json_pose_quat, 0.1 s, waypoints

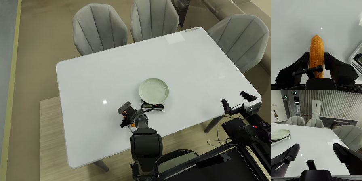R 178 -287 162, 99 3 -16, 5 -99 10, 98. L 299 276 20, 42 18 -89, 36 -93 -2, 37. Camera -43 339 925, 48 -16 -86, -31 -95 0
{"right": {"position": [0.178, -0.287, 0.162], "rotation": [0.021, 0.760, 0.051, 0.648], "gripper": 0.098}, "left": {"position": [0.299, 0.276, 0.020], "rotation": [0.052, -0.956, -0.177, -0.227], "gripper": 0.037}}

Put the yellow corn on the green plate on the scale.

{"left": {"position": [0.299, 0.276, 0.030], "rotation": [0.053, -0.955, -0.180, -0.229], "gripper": 0.030}}
